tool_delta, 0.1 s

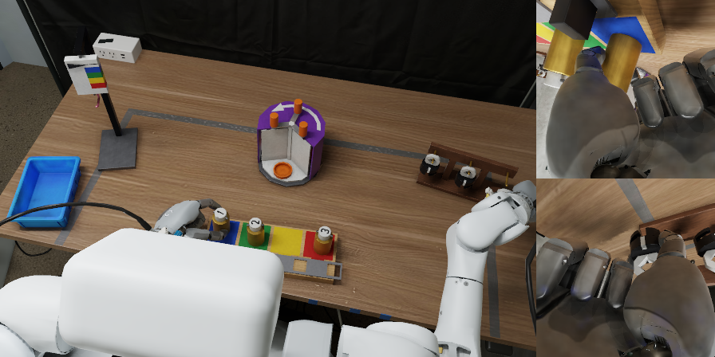R 551 997 649, -6 90 42, -99 -1 -13, 40, tips -23 -131 245, -20 -183 246, -3 -139 141, 17 -141 135, 35 -148 125. L -110 1042 613, 66 74 15, -22 0 98, 36, tips -61 143 224, -62 192 226, -30 149 127, -9 151 124, 10 157 116. Camera 1093, 0 81 58, 100 0 0

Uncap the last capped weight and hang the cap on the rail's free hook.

R497495504500500501460t500500500 L500500500500500500464t500499500r500500500
